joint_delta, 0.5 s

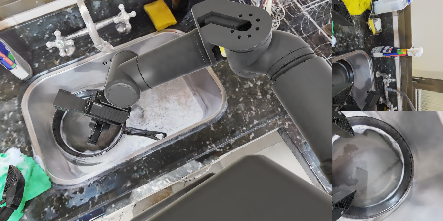R joints -90 -7 111 -82 -118 37 -29, 454 132 79, 26 33 -91, 78 -62 0, 103. L joints 33 18 52 -157 45 55 -23, 371 337 314, 92 -25 -29, -26 -97 1, 108. Camera 146 24 821, 31 -15 -94, -45 -89 0

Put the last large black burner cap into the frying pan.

R438327420302441572422499
